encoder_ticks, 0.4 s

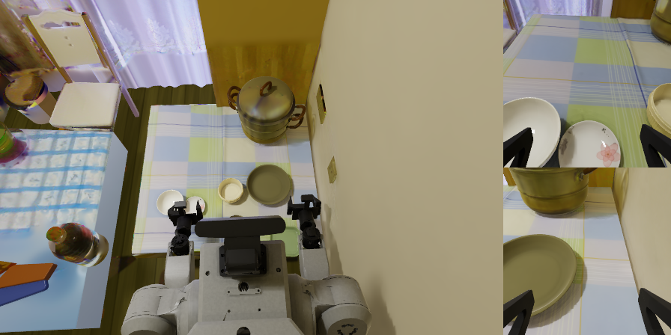R joints 32 -3 -2 127 -3 -27 0, 435 -240 160, 92 0 -38, 0 -100 0, 89. L joints -32 3 3 -125 5 26 0, 441 245 149, 92 0 -38, 1 -100 1, 89. Camera -21 -21 1377, 45 -1 -89, -5 -100 -1
2412,2017,2029,3488,2011,1741,2046,89,1686,2084,2081,625,2102,2342,2043,89

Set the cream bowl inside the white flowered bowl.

2412,2017,2029,3488,2011,1741,2046,89,1738,2111,2066,639,2119,2441,2087,34
